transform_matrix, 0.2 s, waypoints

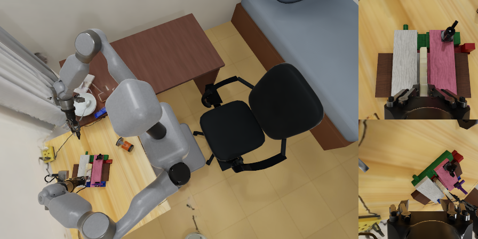R 466 -269 132, 32 66 -68, -50 73 47, 65. L 517 -31 48, -11 -24 -96, -91 41 0, 15. Camera -7 210 1188, -13 -28 -95, -90 43 0
right matrix: -0.805 -0.501 0.317 0.466 -0.193 0.727 0.659 -0.269 -0.561 0.469 -0.682 0.132; gripper: 0.065
left matrix: -0.400 -0.910 -0.106 0.517 -0.878 0.414 -0.241 -0.031 0.263 -0.003 -0.965 0.048; gripper: 0.015

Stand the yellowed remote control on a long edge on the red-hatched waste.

right matrix: -0.806 -0.499 0.318 0.466 -0.193 0.729 0.657 -0.269 -0.560 0.468 -0.684 0.132; gripper: 0.063
left matrix: -0.401 -0.910 -0.111 0.516 -0.881 0.416 -0.228 -0.032 0.253 0.006 -0.967 0.047; gripper: 0.020
